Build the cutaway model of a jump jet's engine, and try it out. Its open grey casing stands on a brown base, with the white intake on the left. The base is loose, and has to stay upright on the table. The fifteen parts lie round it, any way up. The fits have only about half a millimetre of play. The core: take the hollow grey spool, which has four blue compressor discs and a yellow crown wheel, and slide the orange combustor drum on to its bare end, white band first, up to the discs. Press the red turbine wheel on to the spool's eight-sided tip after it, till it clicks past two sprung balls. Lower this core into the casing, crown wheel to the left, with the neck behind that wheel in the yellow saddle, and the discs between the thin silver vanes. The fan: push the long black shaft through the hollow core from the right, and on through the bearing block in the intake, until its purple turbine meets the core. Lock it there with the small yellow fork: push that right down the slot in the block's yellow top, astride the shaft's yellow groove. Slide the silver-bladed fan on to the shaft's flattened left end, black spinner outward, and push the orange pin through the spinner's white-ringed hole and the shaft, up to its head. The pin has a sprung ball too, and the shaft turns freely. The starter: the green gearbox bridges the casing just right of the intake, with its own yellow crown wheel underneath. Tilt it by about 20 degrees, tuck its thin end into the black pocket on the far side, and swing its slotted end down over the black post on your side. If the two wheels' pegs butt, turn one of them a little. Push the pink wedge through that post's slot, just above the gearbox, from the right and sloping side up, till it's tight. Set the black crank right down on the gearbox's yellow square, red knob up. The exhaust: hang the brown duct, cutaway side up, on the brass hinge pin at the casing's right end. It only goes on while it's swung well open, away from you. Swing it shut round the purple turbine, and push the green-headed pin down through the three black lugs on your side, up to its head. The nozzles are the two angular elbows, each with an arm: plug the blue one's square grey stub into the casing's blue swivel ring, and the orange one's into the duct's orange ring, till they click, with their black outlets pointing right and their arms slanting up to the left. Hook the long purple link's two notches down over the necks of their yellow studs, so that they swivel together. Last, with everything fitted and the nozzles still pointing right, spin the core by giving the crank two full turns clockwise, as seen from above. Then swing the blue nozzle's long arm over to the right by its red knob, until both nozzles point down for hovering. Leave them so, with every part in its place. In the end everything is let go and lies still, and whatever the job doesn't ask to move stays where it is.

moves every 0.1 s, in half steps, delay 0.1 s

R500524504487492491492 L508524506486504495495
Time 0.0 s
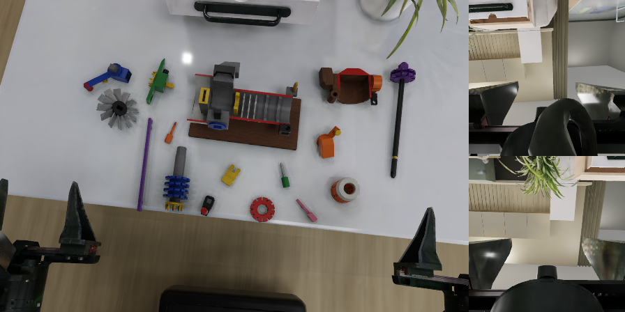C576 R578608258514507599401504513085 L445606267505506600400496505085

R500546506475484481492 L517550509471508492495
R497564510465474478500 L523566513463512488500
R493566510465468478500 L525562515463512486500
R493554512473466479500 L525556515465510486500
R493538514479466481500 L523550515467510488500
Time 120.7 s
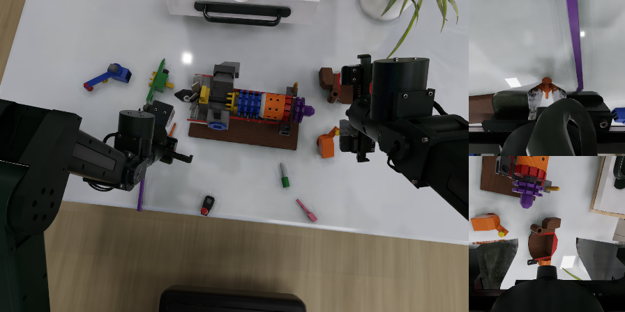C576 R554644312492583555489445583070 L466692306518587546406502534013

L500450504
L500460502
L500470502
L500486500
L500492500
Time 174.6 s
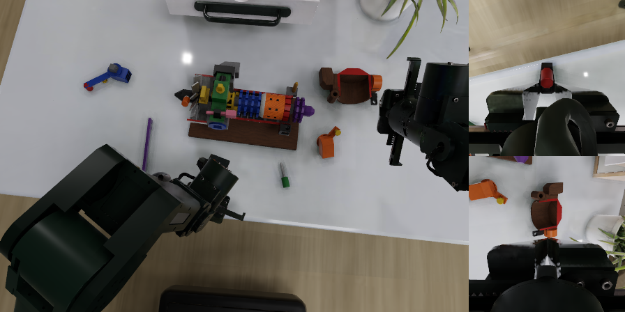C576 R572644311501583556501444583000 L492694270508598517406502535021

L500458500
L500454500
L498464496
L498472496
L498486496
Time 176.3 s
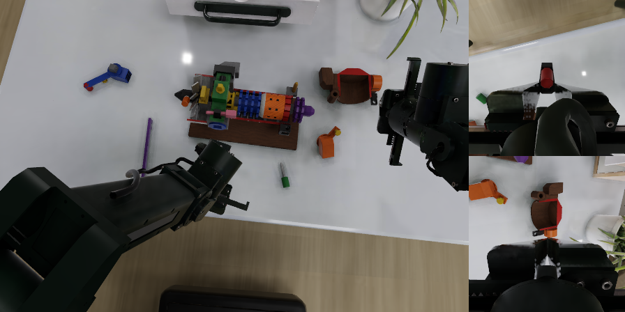C576 R572644311501583556501444583000 L494674278508598518405502531021

L505416588494488502490
L505422588494490502490
L504436582494492502490
L502448576492494504490
L502458570492494504490
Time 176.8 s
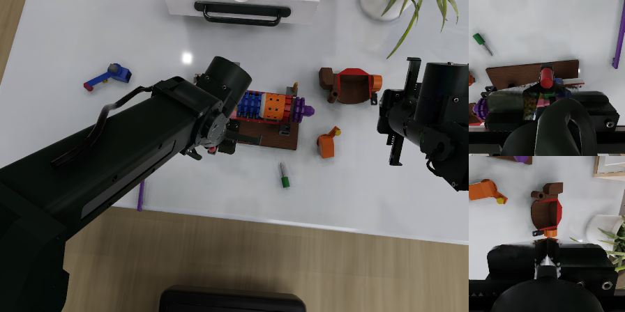C576 R572644311501583556501444583000 L497655302506598518403502522021

L504462566494496502490
L501472560494496502490
L501478558494498502490
L501490550494498502490
L500500542
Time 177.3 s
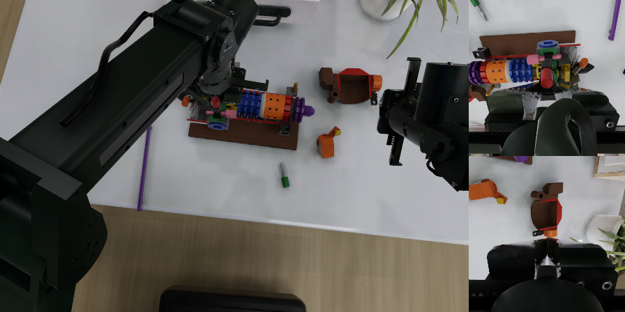C576 R572644311501583556501444583000 L499646319505598517402502518021

L500520528
L499534520
L499528510
L498516504
L500504502
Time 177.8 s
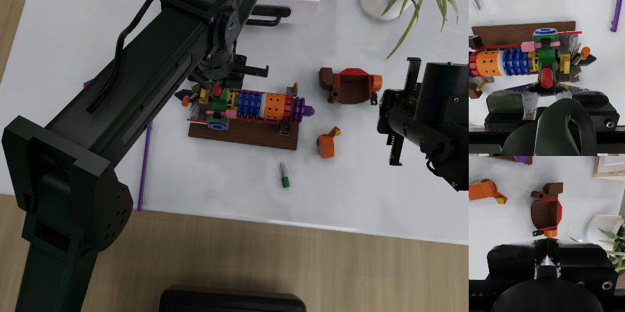C576 R572644311501583556501444583000 L499650323504599515402501518021

L500504502
L500504502
L500504502
L500504502
L500504500
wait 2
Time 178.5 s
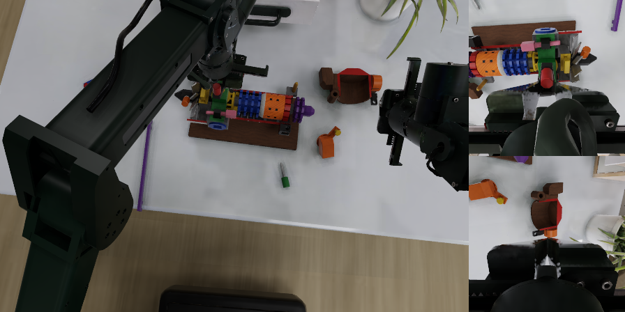C576 R572644311501583556501444583000 L499650323504599515402501518021

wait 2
L500506498
L500512498502502500490
L500514500
L500508504
L500506504
L500508500
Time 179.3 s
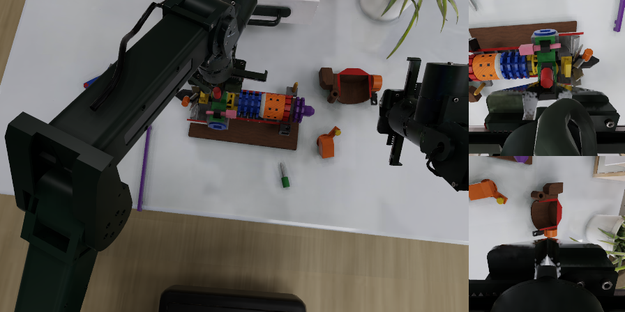C576 R572644311501583556501444583000 L499654323505599516402502519022

L500510500
L500510498
L500512498
L500514498
L500514498
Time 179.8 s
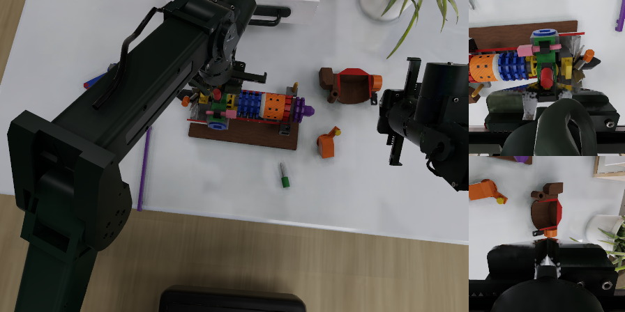C576 R572644311501583556501444583000 L499656323505599516402501519022

L500514500
L500512500496500500490
L500512498
L500516498
L500518500496500502490
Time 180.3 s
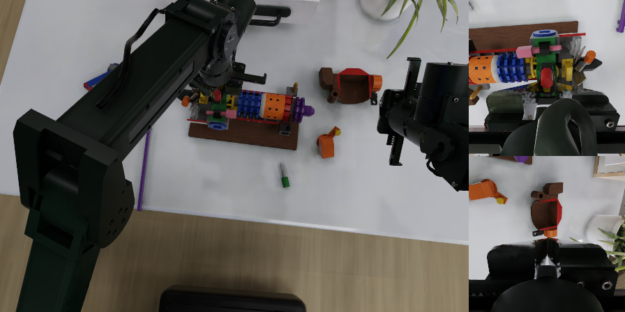C576 R572644311501583556501444583000 L499657323505599515402502519022

L500520500
L500500500500500500490
hold
hold
hold
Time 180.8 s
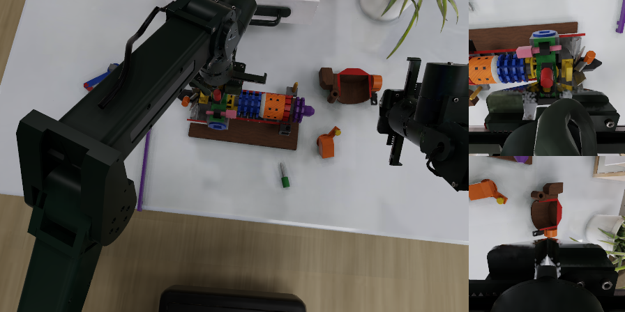C576 R572644311501583556501444583000 L499657323504599514402501519022

hold
R495512512497484490540 L500504500498500500515
R489522525495466482540 L500504500498500500515
R484532537493448474540 L500476494498500500512
R480536543490436468531 L498442492
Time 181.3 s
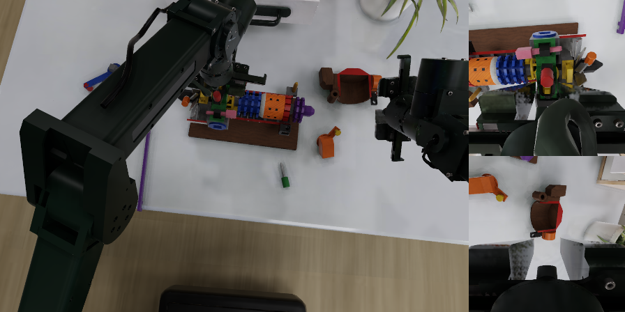C576 R571648314499585553482447583044 L499658323504599513402501519035

R478540543490430466518 L480432493504496500500
R478542541488428465507 L462436494508492498500
R478542541488430465500 L440464499512486497500
R478542541490430464500 L428482506514482497500
R480542541490430464500 L412488511520478497500
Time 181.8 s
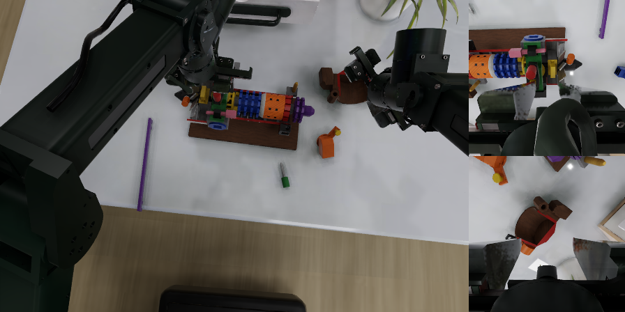C576 R566658325496589544430466562062 L488648320504598517401502513035

R482542541488430465500 L400486511522474497500
R482542541488430465500 L383482514526470495500
R482544539488430465500 L373484515530468494500
R484550535488436467500 L367484515530468494500
R486556533488442471500 L367482517530468494500
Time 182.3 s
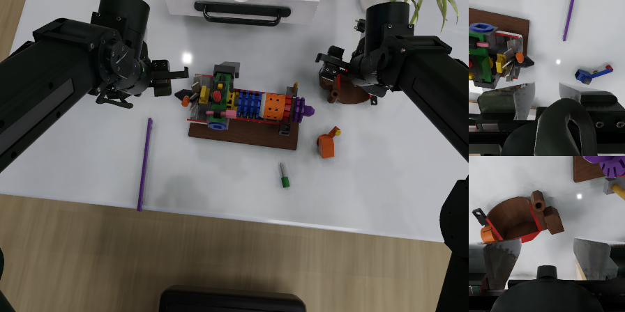C576 R563668336499593536402492517062 L459647320501594534401505489035

R491560523493464480500 L367482515530470494500
R497560512496482492500 L369482513530470494500
R498536508498494498500 L375482513528472496500
R498514506 L383480514528474496500
R498500506 L411480513522480497500
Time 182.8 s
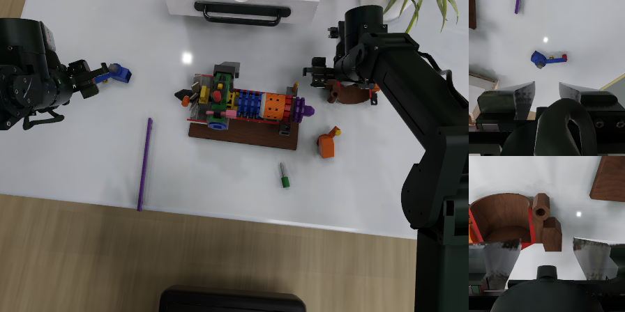C576 R562678339501595531400500501062 L427647320493586550407513466035

R498500504 L435482512518486497500
L473484512512494499500
L493486510508498500500
L503488510
L502488508
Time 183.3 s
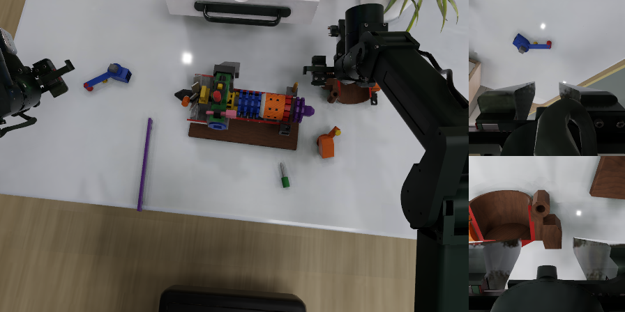C576 R562677339501595532400500501062 L419646321490583555409516461035

L502488506
L502488506
L500492506
L500496504
L500496504
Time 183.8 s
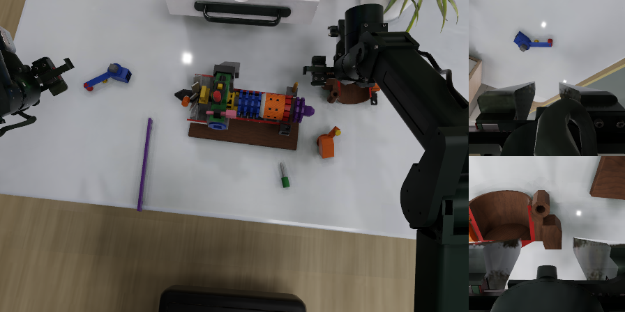C576 R562678339501595532400500501062 L419645321491582556409516461035

L500496502
hold
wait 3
R502514506
R503528512
R503538510
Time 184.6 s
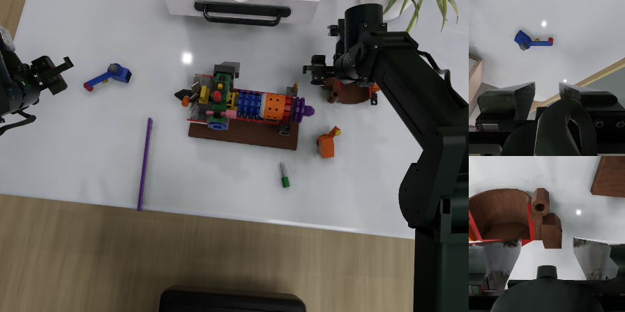C576 R562680341501595533400500501062 L419644321490582557409516461035

R501540510
R498530508
R500522506
R500510502
hold
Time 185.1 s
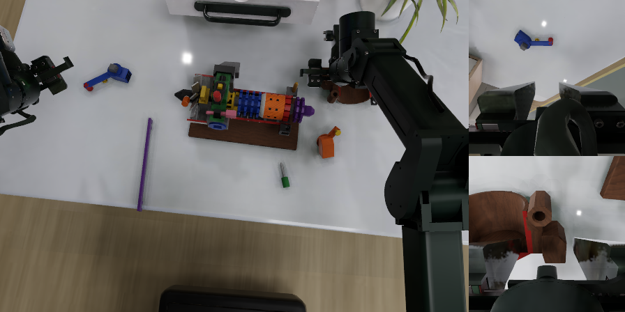C576 R562687343501595532400500501062 L419644321490582557409516461035

hold
hold
R500500498500500500460
R500500498500500500460
R500500500500500500460
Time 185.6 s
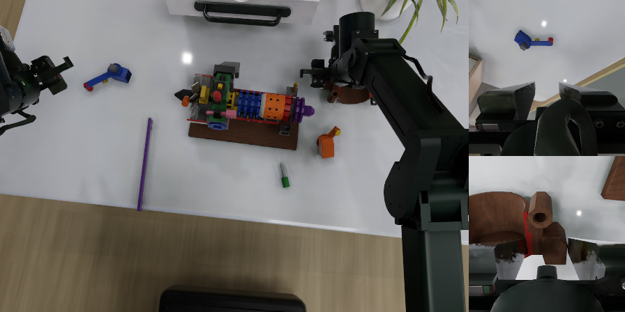C576 R562687343501595532400500501044 L419644321490582557409516461035

R500498500502500500460
R500498500500500500460
R500498500500502500460
R500484498
R500470498
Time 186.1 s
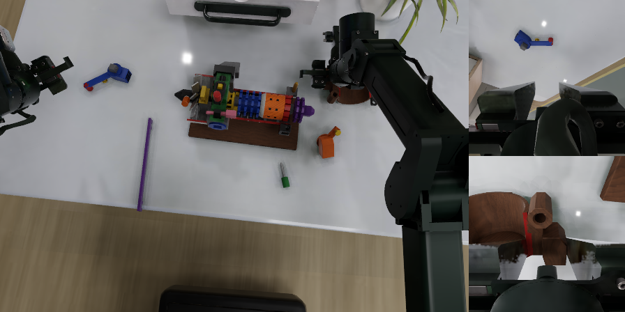C576 R562687342500595532400500501044 L419644321490582557409516461035

R500456496
R500448496
R498456496
R498468496
R498484496
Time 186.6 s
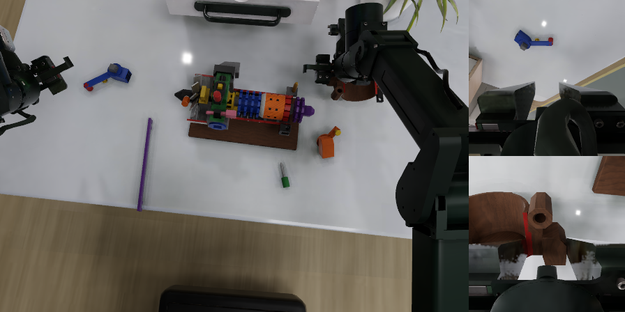C576 R562678341500595532400500501044 L419644321490582557409516461035

R498492498
R500494500
R500494502
R500494502
R500494502
R500496502
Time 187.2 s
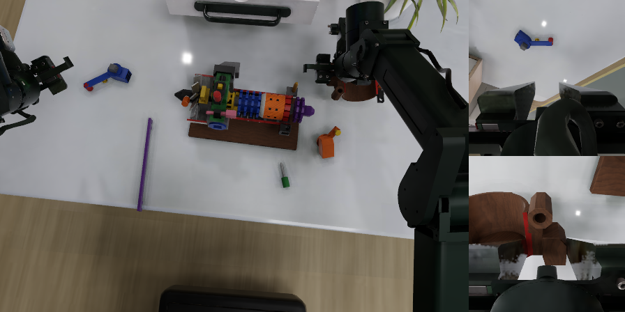C576 R562677340500595532400500501044 L419644321490582557409516461035

hold
hold
hold
R512502495500516500490
R524502491500532500490
R537504488500552500490
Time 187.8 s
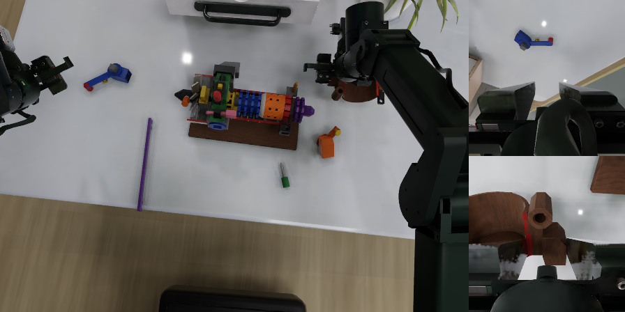C576 R563678339503595531400500510044 L419644321490582557409516461035

R547504487500564500490
R551504485498570500490
R553506479496572502490
R549510479496566502490
R547520477496562500490
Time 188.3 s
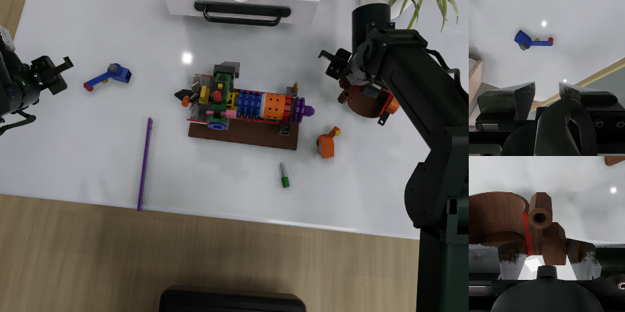C576 R573677337517595526418499557044 L419644321491582557409516461035

R531536482496540498490
R515548487496520498490
R506536494498508500490
R506516498
R506502502
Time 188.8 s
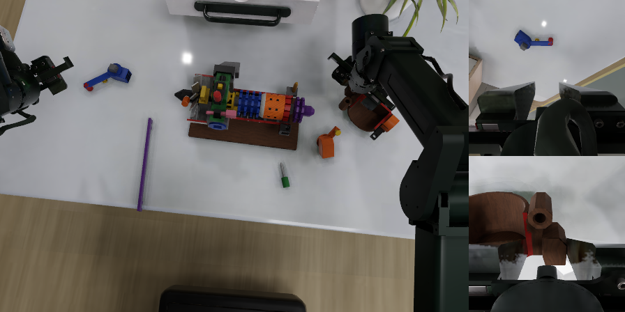C576 R576684335521596521430500571044 L419644321491582557409516461035

R506502500
R506502498
R506502498
R504502498
R502502498
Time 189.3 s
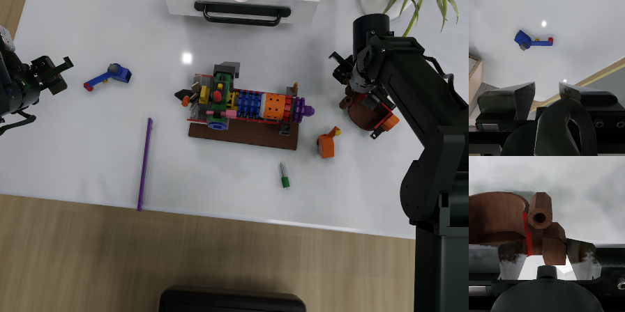C576 R576684335521595521430500571044 L419644321491582557409516461035

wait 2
R500506498
R500510498
R500514500
R500516502
R500514502
R500510502
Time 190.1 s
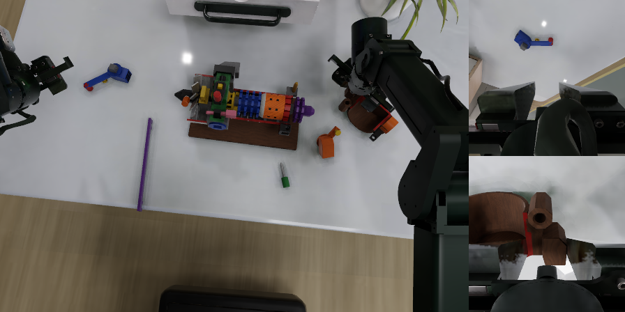C576 R577687334522596520430501571044 L419644321491582557409516461035

R500504504
hold
hold
hold
hold
R500502500500498500514
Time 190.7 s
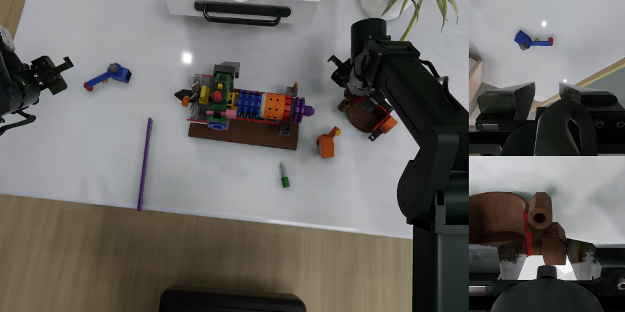C576 R577687335522595521430500572044 L419644321491582557409516461035

R500502500500498500514
R500502500500498500511
hold
hold
hold
hold
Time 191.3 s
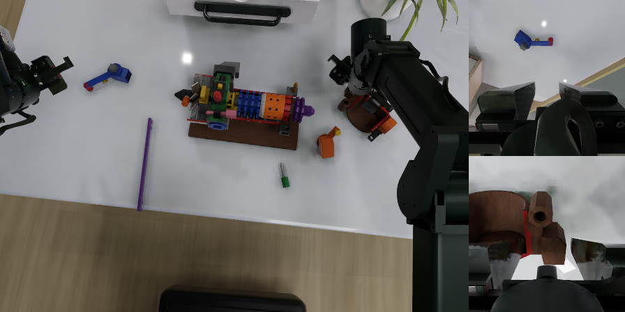C576 R577687335522595521430500571056 L419644321491582557409516461035

R494478492
R487454487
R491438488504486500500
R497436490508472500500
R512460491510450501500
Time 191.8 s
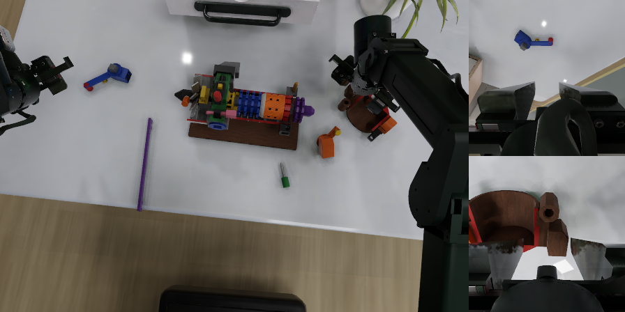C576 R576679331521595523425501566056 L419644321491582557409516461035

R524478493512434501500
R530486494514424501500
R528484498516422501500
R522480501516420501500
R522480499516420501500
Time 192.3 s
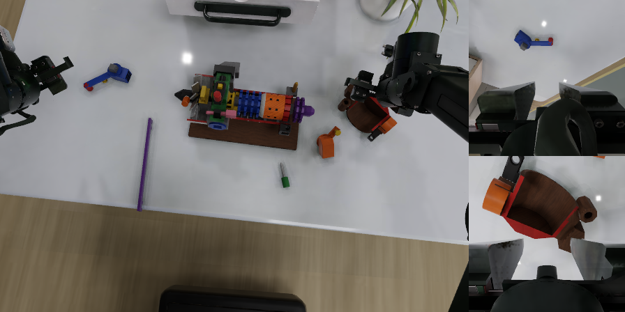C576 R585676327503593536402497518056 L419644321491582557409516461035

R522480495516420501500
R522480493516420503500
R520480493516418503500
R517480489514418503500
R511492489514422503500
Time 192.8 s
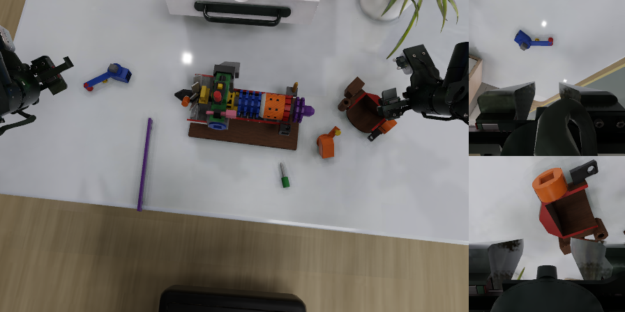C576 R594673324480589541409498459056 L419644321491582557409516461035

R505504488512426503500
R490522497508450506500
R476534505504474506500
R474522507502488506500
R480504507502494506500
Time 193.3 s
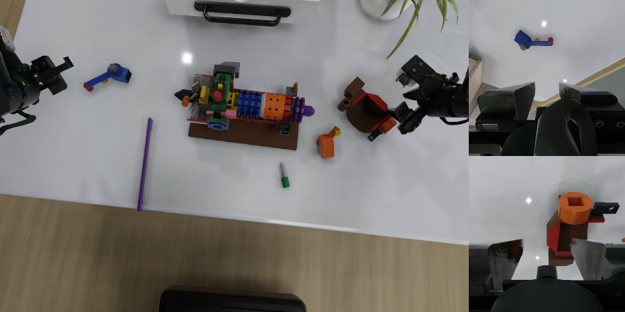C576 R595680323467588534427500432056 L419644321491582557409516461035

R489488511504498506500
R490490507502498506500
R488490507502498508500
R488492505502498508500
R490496501
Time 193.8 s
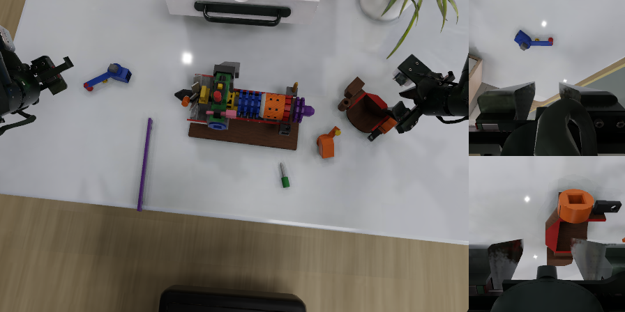C576 R594679324466587536427500431056 L419644321491582557409516461035

R494498498
hold
hold
hold
hold
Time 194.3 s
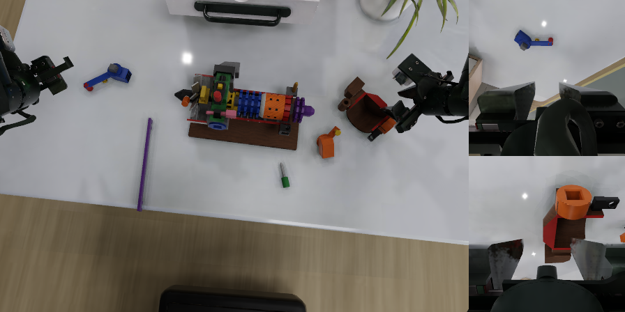C576 R594678324464586536428499431056 L419644321491582557409516461035

R492514504500502498484
R486526509500504498484
R485536513500504498491
R487540515
R495530516
